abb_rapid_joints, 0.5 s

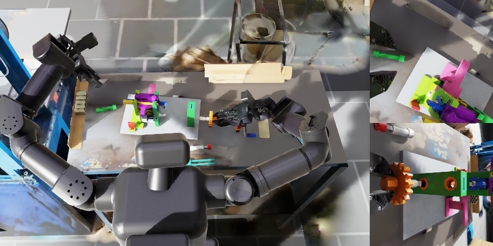R joints 65 -113 -31 -91 -69 -26 51, 434 -219 59, 10 86 -50, 99 -12 0, 22. L joints -105 54 -85 -84 25 55 -86, 542 286 210, 7 -38 -92, -93 -37 8, 34. Camera -323 -65 1276, 52 -1 -85, -2 -100 0
T_ROB_R: MoveAbsJ [65.0,-112.6,-30.7,-91.1,-68.9,-25.8,50.9], vmax, fine, tool0;
T_ROB_R: g_MoveTo 21.8;
T_ROB_L: MoveAbsJ [-105.3,53.8,-84.9,-83.9,24.5,55.1,-85.7], vmax, fine, tool0;
T_ROB_L: g_MoveTo 34.3;

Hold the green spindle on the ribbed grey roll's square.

T_ROB_R: g_MoveTo 8.9;
T_ROB_L: MoveAbsJ [-103.3,50.1,-93.2,-87.4,17.0,54.5,-83.4], vmax, fine, tool0;
T_ROB_L: g_MoveTo 33.6;
